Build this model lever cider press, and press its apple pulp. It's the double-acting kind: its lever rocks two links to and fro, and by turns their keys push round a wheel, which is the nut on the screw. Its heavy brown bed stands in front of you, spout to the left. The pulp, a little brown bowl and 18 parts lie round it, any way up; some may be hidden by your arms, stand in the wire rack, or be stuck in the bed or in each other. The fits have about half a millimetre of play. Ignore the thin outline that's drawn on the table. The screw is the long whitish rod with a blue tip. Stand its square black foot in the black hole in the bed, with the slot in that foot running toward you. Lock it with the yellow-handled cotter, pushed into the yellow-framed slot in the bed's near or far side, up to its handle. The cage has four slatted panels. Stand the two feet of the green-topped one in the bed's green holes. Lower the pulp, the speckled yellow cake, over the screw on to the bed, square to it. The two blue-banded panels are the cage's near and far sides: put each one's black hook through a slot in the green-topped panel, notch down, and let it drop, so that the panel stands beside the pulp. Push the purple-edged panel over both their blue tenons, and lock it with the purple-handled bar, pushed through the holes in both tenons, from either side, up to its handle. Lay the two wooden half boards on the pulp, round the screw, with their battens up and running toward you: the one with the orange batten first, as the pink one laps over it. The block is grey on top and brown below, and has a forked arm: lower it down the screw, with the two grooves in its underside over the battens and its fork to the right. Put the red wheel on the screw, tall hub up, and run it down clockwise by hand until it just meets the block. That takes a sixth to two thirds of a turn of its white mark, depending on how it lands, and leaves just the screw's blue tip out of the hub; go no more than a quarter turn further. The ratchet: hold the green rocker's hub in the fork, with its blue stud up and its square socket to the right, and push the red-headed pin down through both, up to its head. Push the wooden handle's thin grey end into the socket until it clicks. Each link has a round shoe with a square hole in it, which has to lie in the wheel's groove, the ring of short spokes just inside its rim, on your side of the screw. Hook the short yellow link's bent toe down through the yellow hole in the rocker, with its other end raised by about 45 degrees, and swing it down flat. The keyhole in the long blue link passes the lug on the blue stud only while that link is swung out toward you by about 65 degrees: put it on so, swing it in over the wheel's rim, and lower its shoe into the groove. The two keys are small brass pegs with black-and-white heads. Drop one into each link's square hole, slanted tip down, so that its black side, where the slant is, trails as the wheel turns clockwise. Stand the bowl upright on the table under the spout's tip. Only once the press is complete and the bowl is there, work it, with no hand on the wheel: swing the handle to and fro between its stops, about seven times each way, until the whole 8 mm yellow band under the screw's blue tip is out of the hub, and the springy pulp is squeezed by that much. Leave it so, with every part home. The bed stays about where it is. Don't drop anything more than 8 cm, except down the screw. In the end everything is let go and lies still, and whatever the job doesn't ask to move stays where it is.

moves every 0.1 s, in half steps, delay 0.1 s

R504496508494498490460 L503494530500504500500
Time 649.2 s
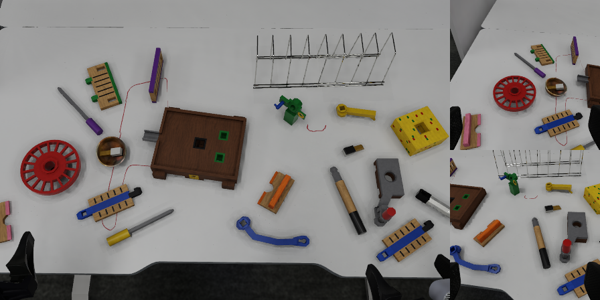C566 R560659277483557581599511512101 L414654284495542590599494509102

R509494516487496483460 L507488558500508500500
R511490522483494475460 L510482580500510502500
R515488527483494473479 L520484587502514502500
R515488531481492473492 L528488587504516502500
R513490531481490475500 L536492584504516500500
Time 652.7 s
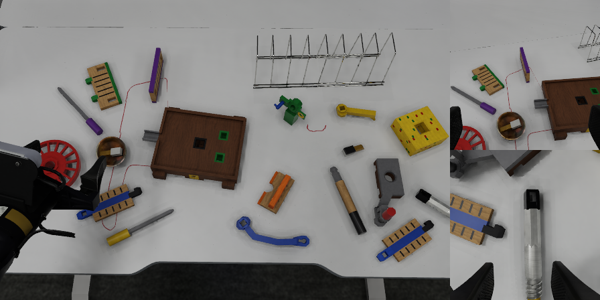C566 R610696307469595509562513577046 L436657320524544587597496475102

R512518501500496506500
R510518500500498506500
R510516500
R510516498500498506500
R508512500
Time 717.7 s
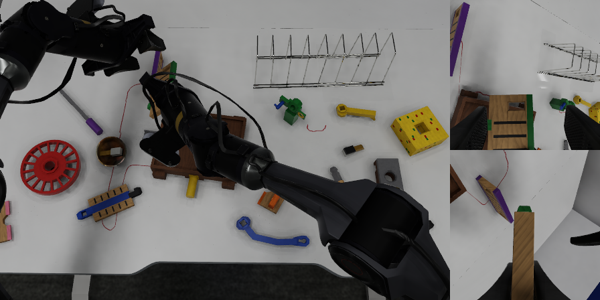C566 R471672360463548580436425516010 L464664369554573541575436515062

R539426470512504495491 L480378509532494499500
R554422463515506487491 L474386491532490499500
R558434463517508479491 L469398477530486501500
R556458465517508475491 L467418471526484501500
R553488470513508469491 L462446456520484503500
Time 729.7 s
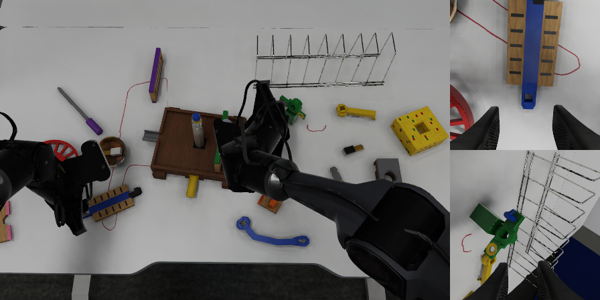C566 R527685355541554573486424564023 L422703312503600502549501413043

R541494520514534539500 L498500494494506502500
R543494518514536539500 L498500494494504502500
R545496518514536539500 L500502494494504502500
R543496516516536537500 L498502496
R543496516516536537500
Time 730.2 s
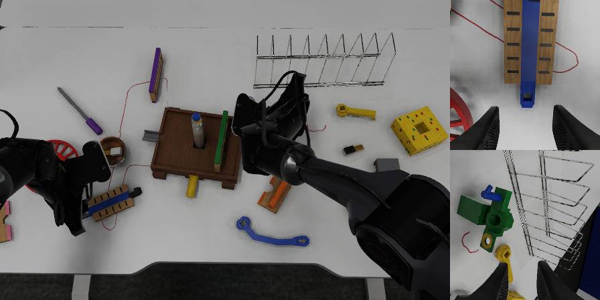C566 R537686358547558566520420556023 L422703312502600500547499412043

R543496516516536537500
R543496514518536537500
R543496514518536535500
R543496512518536535500
R545498512518536533500
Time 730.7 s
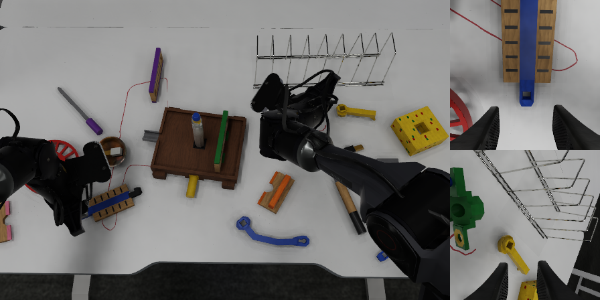C566 R546688360552562559547422541023 L422703312502600500547499412043

R545498510520538533500
R545498510520538533500
R544498508520538533500
R544500508520538533500
R544500506521538531500
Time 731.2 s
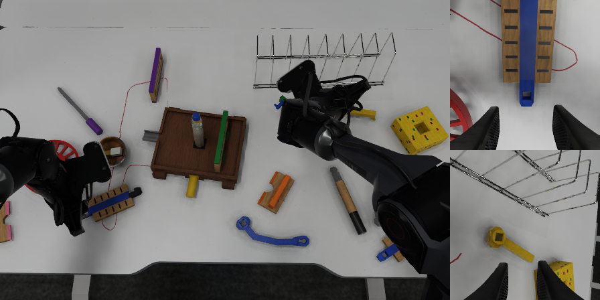C566 R555689361555566551569430516023 L422703312502600500547499412043

R544500506521538531500
R544500504521538529500
R544502502521538529500
R544502500521540529500
R544504498521540527500
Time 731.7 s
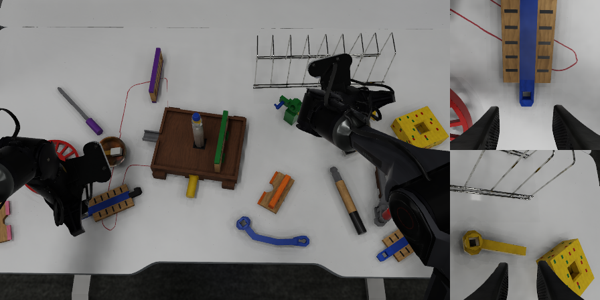C566 R565690362557570543581443486023 L422703312502600500547499412043

R546504498521540527500
R546504496521540527500
R546506496521540525500
R544506494521540525500
R544506494521540523500
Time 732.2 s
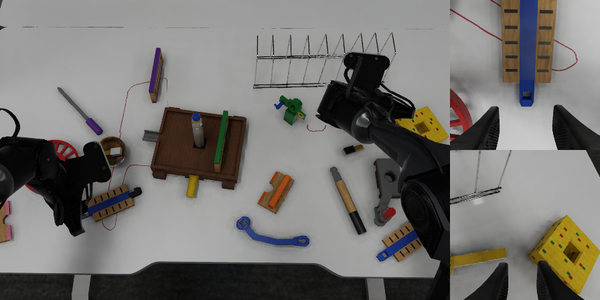C566 R575692362558574535579459455023 L422703312502600500547499412042

R544508492521540523500
R544510490521540523500
R543512488521540521500
R543512488521540521500
R542512488521540519500
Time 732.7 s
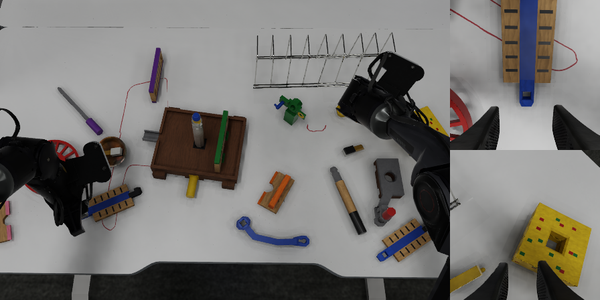C566 R586694360557578526564478426023 L422703312502600500547499412042

R538512488519536517500
R530510489517528513500
R522512491513522511500
R516512491508518510500
R514510493508514508500
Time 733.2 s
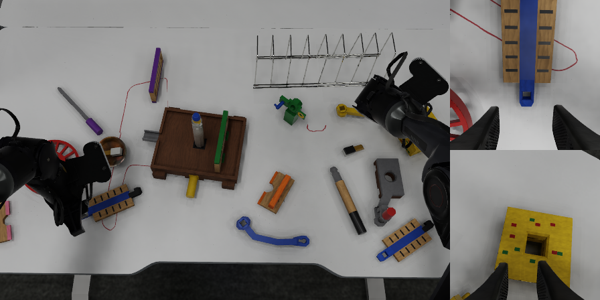C566 R593696358556580522547490413023 L422703312502600500547499412042

R514512493506512508500
R514514493506512508500
R514514493504512508500
R510514494504510506500
R506512496502506504500
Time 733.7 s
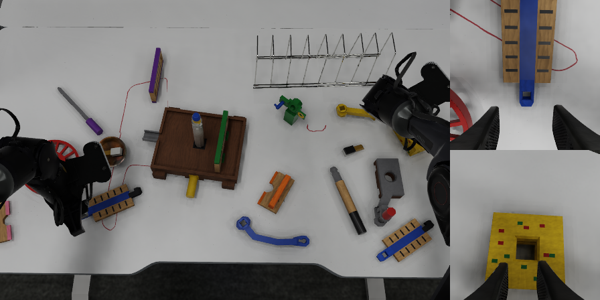C566 R596697356555581519539495408023 L422703312502600500547499412042

R502508498
R500506500
R500506500
R500506500
R500506500
R500504500
hold
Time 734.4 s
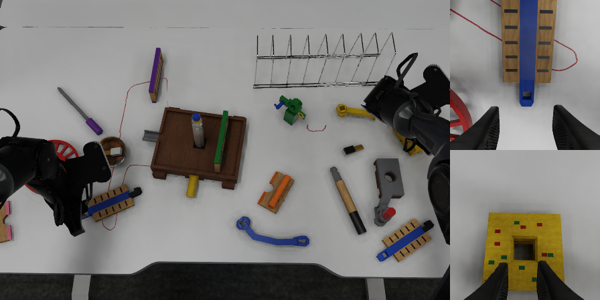C566 R596698356555582519538496408023 L422703312502600499547499412042

hold
hold
R500500500500498500540
R500500500500498500540
R500500500500500500540
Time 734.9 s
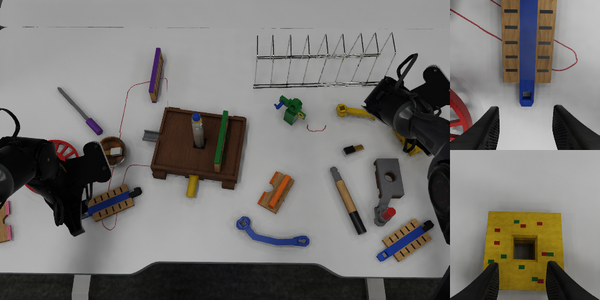C566 R596698356554582519538496408047 L422703312502600499547499412042

R500498500500500500540
R500498500500500500530
R502498500500500500513
hold
hold
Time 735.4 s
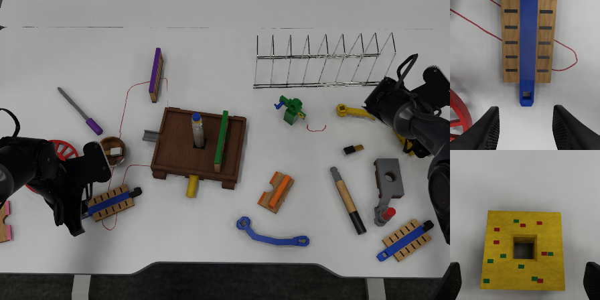C566 R596698356554582519538496408100 L422703312502600499547499412042

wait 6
R502504502
R504510502
R510520506
R516528509
R520532509
R521528511
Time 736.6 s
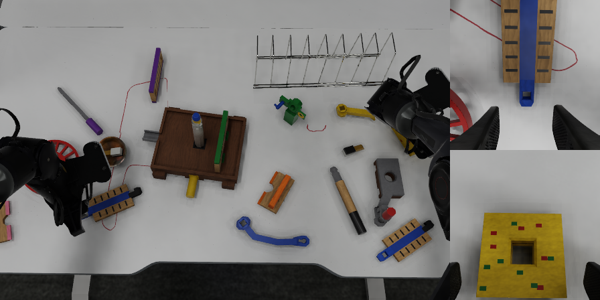C566 R598702357554582518537496407100 L422703312502600499547499412042

R517524511
R510516508
R508512510
R508512510
R510514510
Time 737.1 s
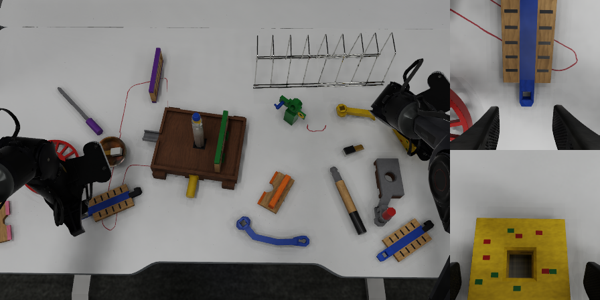C566 R601705357554582518537496407100 L422703312502600499547499412042

R510516510
R508512510
R506506510
R502504510
R502502508
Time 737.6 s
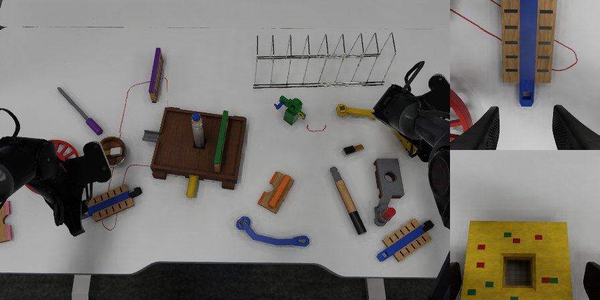C566 R602707357554583518537496407100 L422703312502600499547499412042

R500500508
R500500508
R500500508
R500500506
hold
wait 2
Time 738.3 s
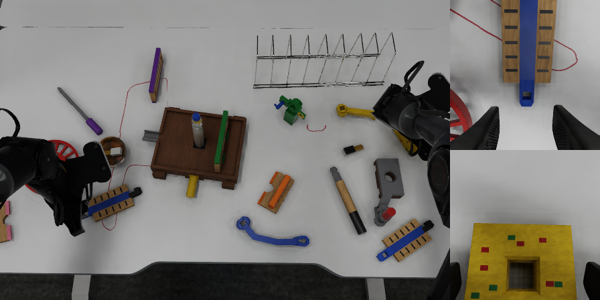C566 R602707358554582519538496408100 L422703312502600499547499412042

hold
R500500500500498498460
R500500500500498498460
R500500500500500500460
R500502498500500500460
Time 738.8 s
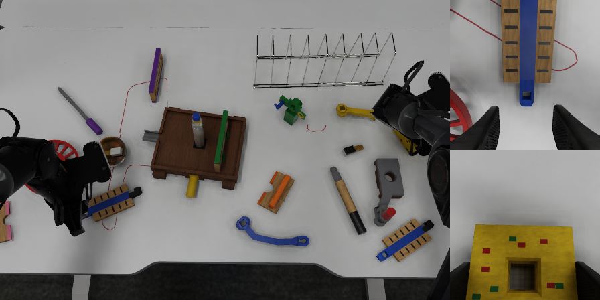C566 R603707359554582519539496408081 L422703312502600499547499412042

R498502498500500500460
R498502498500500500460
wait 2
R498478498
R498452498
R479426515498488502490
R459402532498478504490
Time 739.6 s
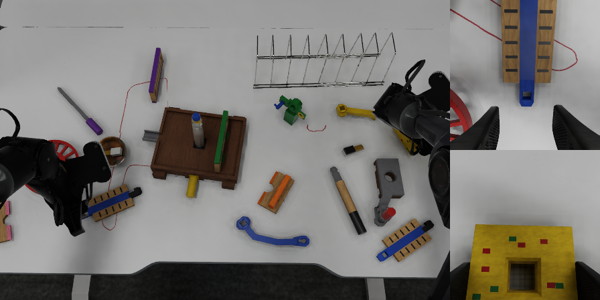C566 R602704359554582519540496408081 L422703312502600499547499412042

R436394549500466506490
R420394556500458508490
R414400556500454508490
R412404554500452506490
R410408548502452506490
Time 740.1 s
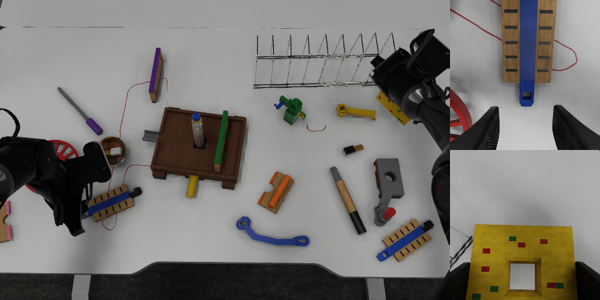C566 R588687370543584532562498421081 L422703312502600499547499412042

R410412546502452506490
R408416540502452504490
R408418538504452504490
R407422532504452504490
R407424530506450504490
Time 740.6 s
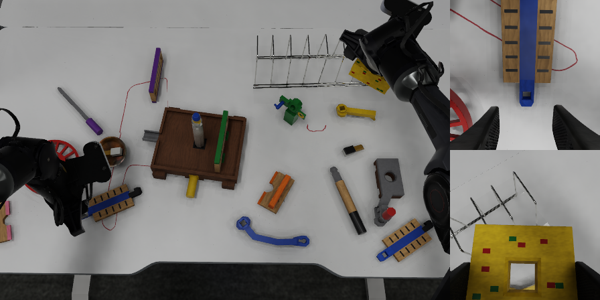C566 R568672380526585545586501449081 L422703312502600499547499412042

R409432524504452502490
R411438520504454502490
R433456513504466500490
R432464509504464500490
R426464509502460500490
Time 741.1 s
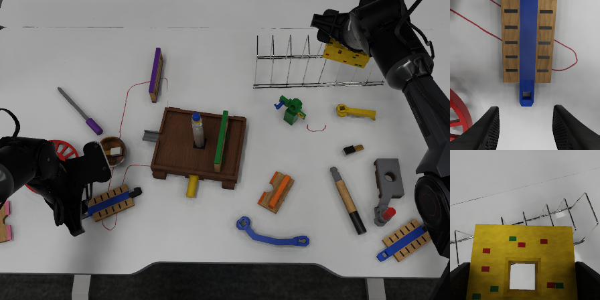C566 R552662383512584553597502475081 L422703312502600499547499412042

R440470509502468500490
R432466505504464500490
R424466501504460500490
R412466500506452498490
R406466496506450498490
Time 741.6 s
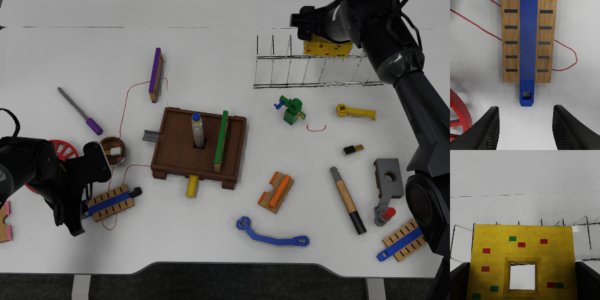C566 R541658384500584555600501498081 L422703312502600499547499412042

R405470490506448498490
R407474486504448498490
R409478480504448498490
R411482476504450498490
R411486470504450498490
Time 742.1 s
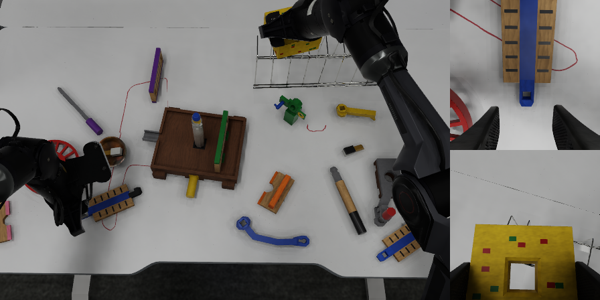C566 R522655381482583553594497535081 L422703312502600499547499412042

R412490468504448500490
R414494462504448500490
R416496460504448500490
R418500454502448500490
R420506448502448500490
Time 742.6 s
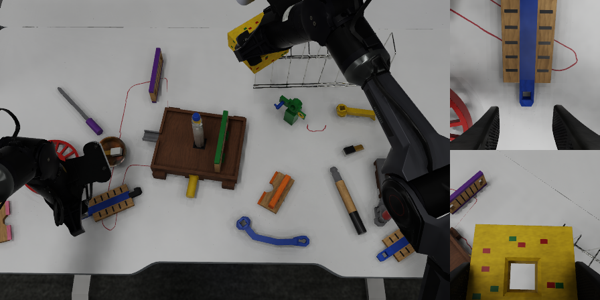C566 R508656374469583546578495562081 L422703312502600499547499412042

R423510443500448500490
R425514441500448500490
R427518435500448500490
R429520433500448502490
R435520433498452504490
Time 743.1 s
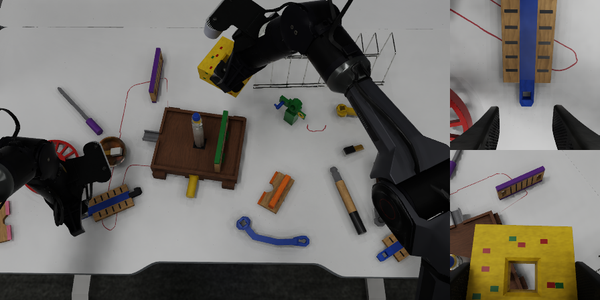C566 R494662361456584531549494587081 L422703312502600499547499412042

R443516439498458506490
R452510448498464506490
R466502465500476506490
R471498469500480506490
R475498471500482506490
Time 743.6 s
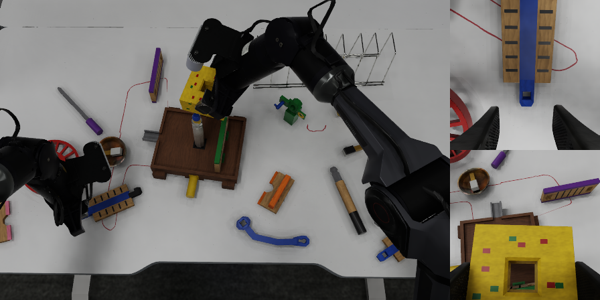C566 R488666353450584520531496595081 L422703312502600499547499412042

R475498471500482506490
R475496471500484506490
R477494475500486506490
R477492477498486506490
R479492477498486506490
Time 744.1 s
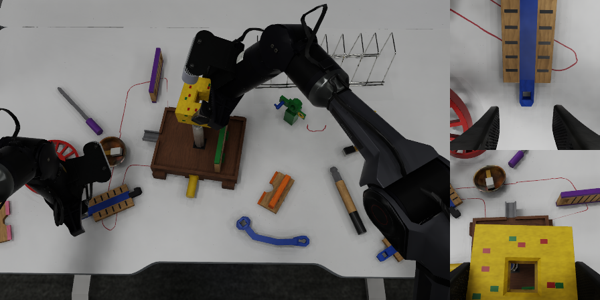C566 R485668349448584515521496598081 L422703312502600499547499412042

R479492477498486506490
R479490481500490506490
R483490485500492506490
R485488489500496506490
R488486493500496506490
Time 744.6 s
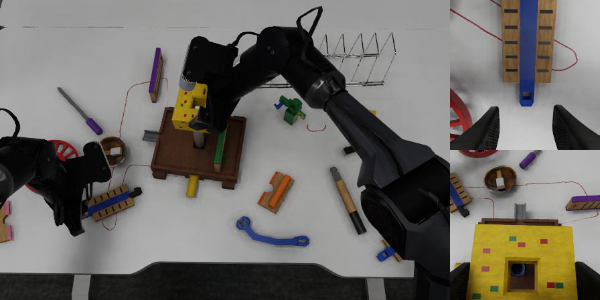C566 R484669346447584512516496599081 L422703312502600499547499412042

R488486493500498506490
R488484493500498506490
R490486494
R494488496
R498490500
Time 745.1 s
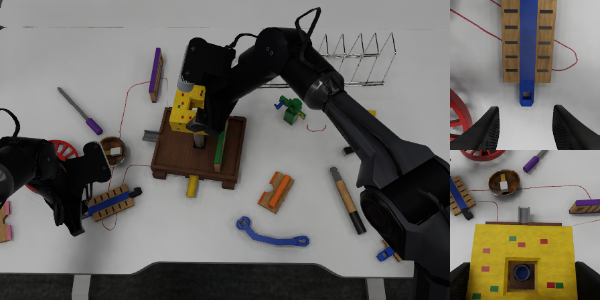C566 R482668345445583511516497599081 L422703312502600499547499412042

R500492500
R500494502
R500494502
R500494502
R500494502
R500496500
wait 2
